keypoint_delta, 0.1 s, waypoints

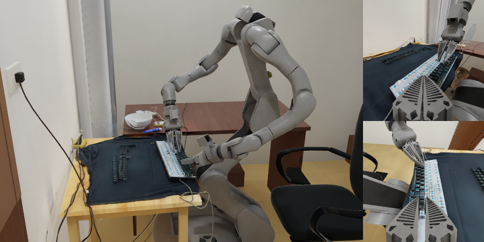R -29 822 1809, 13 82 -56, -97 0 -23, 19. L 10 815 1654, -69 47 55, 63 0 78, 0. Camera 874, 0 34 94, 100 0 0

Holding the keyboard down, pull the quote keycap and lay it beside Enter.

R501501500505500501496500499 L501499501498502498498502498
